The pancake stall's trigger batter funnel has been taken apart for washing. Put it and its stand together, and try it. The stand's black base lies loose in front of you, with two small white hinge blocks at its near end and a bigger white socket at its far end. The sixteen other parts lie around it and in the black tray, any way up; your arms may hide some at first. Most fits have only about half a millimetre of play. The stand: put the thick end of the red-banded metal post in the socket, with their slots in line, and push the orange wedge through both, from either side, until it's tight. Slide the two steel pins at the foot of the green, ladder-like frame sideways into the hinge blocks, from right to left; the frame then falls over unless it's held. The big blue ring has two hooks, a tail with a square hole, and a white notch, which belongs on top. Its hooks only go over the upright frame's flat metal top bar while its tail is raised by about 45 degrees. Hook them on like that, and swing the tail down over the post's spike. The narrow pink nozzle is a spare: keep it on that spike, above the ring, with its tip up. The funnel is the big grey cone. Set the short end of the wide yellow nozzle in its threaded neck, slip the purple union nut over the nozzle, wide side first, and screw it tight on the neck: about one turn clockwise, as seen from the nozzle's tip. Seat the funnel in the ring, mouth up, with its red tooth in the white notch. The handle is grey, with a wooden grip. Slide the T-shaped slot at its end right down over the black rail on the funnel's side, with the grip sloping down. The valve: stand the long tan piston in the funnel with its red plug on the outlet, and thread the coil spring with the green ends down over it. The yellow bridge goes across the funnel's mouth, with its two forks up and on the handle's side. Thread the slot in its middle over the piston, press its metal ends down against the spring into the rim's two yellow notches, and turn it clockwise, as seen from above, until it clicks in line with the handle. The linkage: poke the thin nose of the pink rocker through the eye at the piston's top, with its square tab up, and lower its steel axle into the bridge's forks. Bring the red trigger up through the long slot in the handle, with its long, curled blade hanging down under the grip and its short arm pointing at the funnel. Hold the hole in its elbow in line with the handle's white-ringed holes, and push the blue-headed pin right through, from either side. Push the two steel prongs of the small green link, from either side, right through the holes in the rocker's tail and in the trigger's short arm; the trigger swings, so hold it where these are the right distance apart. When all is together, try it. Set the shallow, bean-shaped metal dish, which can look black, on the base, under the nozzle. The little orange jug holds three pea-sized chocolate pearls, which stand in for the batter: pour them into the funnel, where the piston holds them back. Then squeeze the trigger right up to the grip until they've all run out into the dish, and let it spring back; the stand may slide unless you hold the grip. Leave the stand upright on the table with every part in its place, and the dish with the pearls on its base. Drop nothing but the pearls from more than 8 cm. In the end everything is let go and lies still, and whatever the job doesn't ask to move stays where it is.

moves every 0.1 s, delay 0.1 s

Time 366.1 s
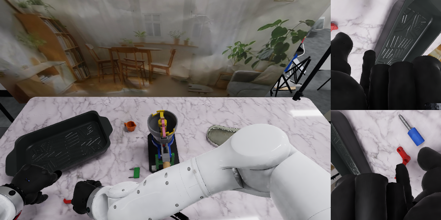C548 R443662293505599512593500462027e547581289 L405652299501600498493502600026e371548220

R500502499 L498501497
hold
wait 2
R502511505
R503520508499500500500
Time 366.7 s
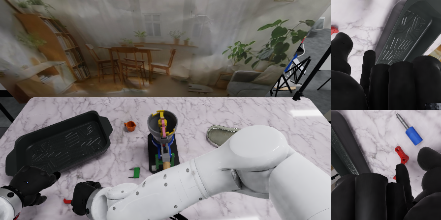C548 R442664293504599512593501462027e547582288 L404652298500600498493502600026e371547220

R504517506
R503514505499500500500
R502514504
R504515505
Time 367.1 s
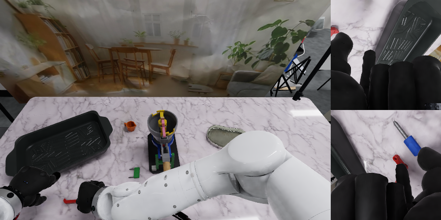C548 R444670296504599510593500462027e547585287 L404652298500600498493502600026e371547220

R502510503500499500500
R501508503
R502507503
R502508503
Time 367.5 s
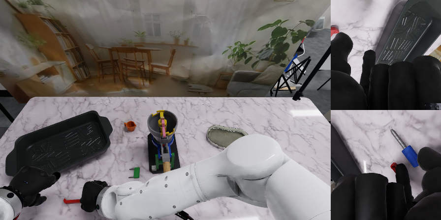C548 R444673297503599510593501463027e547586286 L404652298500600498493502600026e371547220

R501506502
R500506500499500500493
R499506497499500500493
R499505497
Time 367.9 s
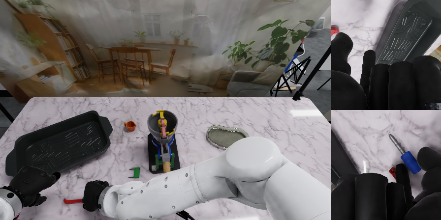C548 R444675297503599510593501463024e546587286 L404652298500600498493502600026e371547220

R500503498
R502503498
R502503498
R502503498
R502503498
R502503498
R502503498
R502503498
R502503498
R502503498
R501504497500499499494
R501506496500499499494
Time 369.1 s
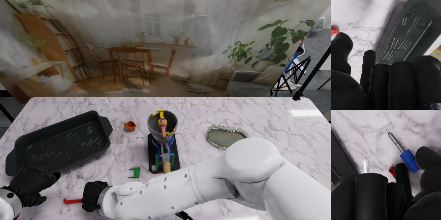C548 R444676297503599510593501463020e546588285 L404652298500600498493502600026e371547220

R501505497500500499484
R501505499500500500486
R502503499500500500494
R503503499500500499494
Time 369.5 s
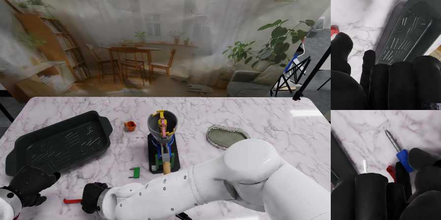C548 R443676297502599510593501463012e546588285 L404652298500600498493502600026e371548220

R503503499500500499494
R503503499
R503503499
R503503499
R503503499
R503502499
R503502499
R503503499
R502503499
R502502499
R502491499 L510507499496505502500
R502479499 L521514498493511503500
R505469502501497499494 L527518495495507500500
R508465503502493498494 L525520492498500497500
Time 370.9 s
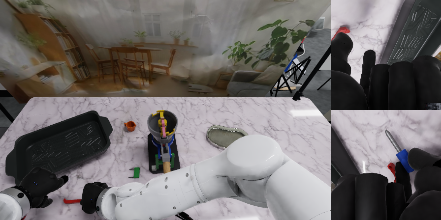C548 R445670296505599510594499465012e548584287 L411657297498600492502508600026e371551223

R507476504502495499494 L517516491499499497500
R511477505504491498494 L514511500503495499500
R520475504505485496494 L515510510507491502500
R515481506504490497494 L514508506504495501500
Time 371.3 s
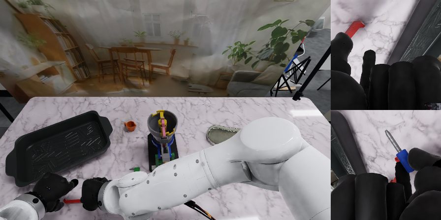C548 R451660297507598516598496479012e553575291 L418662297500600497494503600026e371557228

R515482505504490497494 L505504500
R520477503505485496494 L498501500
R515481506504490497494
R514481505504490497494
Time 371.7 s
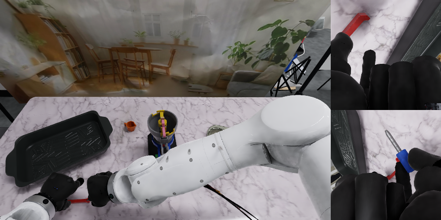C548 R457653299509597523599493493012e559564294 L420662297500600498493502600026e371561230

R519477503504485495494
R515482506504490497494
R515481506504490497494
R520477502505485496494
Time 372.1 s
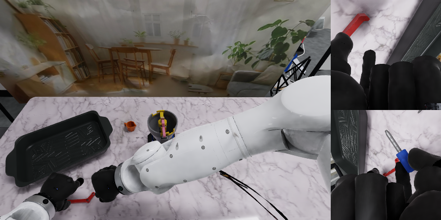C548 R464647299510595528599487511012e563555295 L420663297500600498493502600026e371561230

R514481506504490497494
R515482505504490497494
R521477503505485496494
R515482505504491497494
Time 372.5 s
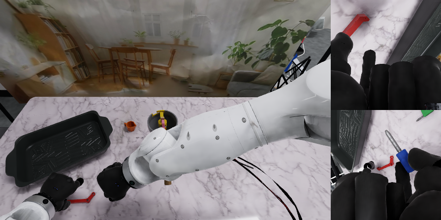C548 R471638301508593537594480528012e568545294 L419663297500600498493502600026e371561230

R514482505504491497494
R520477503504485495494
R515481506504490497494
R515483506504490497494e511485494
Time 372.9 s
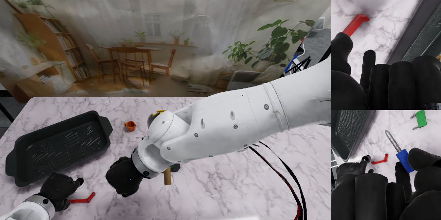C548 R477631304507590543588474540012e572536291 L419663297500600498493502600026e371561230

R521481503505485495494
R524479507506484495494
R524482506506484495494
R526487506506484494494
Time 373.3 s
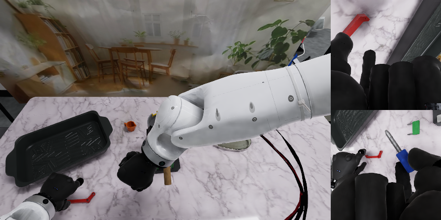C548 R486624305502586551574465557012e575528288 L419663297500600498493502600026e371561230

R526489506506483494494
R525492506506483495494
R525494506506483495494
R525496505505483494494
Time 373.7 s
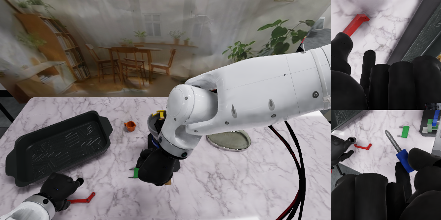C548 R496621307495581558554453570012e577522284 L419663297500600498493502600026e371561230

R525496506505484494494
R525495507506484495494
R525495507506484495494
R525496504506483494494
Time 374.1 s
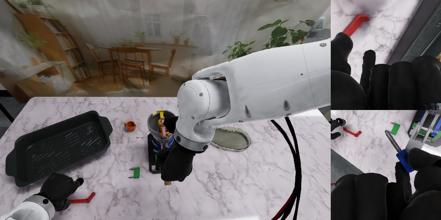C548 R507620310486577562532444576012e579517281 L419663297500600498493502600026e371561230

R525496504506483494494
R525496504505483495494
R525496505505483495494
R525496505505484494494
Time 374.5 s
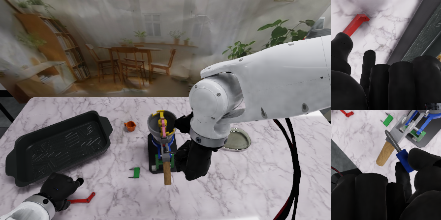C548 R517618312476573564507435576012e580513278 L419663297500600498493502600026e371561230

R525496505506484494494
R516505511505487496494
R507514516503491497494
R499518517501495498494
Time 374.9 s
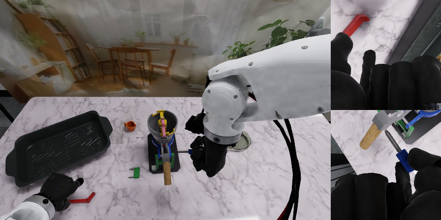C548 R524620316468570564488430571012e580512277 L419663297500600498493502600026e371561230

R495516514
R494512512
R495509510
R495507508
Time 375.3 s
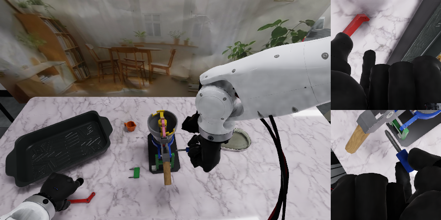C548 R522626321468571563487431571012e577516282 L419663297500600498493502600026e371561230

R496506506
R496505506
R496504506
R496504506
